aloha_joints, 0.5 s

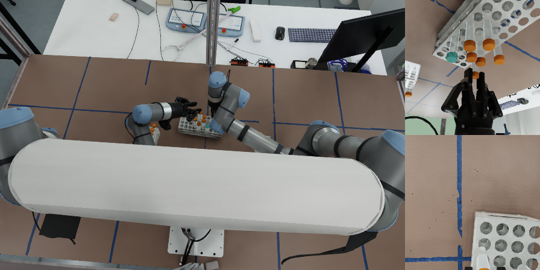R joints 40 -34 75 -93 117 150, 556 -42 129, -2 1 -100, -100 1 2, 29. L joints -34 -119 -101 -148 -95 -204, 505 45 273, 47 -69 -54, 83 56 0, 36. Camera -151 -27 1394, 42 3 -91, 7 -100 0
[-0.600, -2.076, -1.760, -2.590, -1.650, -3.561, 0.41, 0.695, -0.586, 1.302, -1.615, 2.050, 2.623, 0.33]

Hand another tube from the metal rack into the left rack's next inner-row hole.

[-0.600, -2.076, -1.760, -2.590, -1.650, -3.561, 0.41, 0.699, -0.582, 1.308, -1.626, 2.052, 2.620, 0.00]
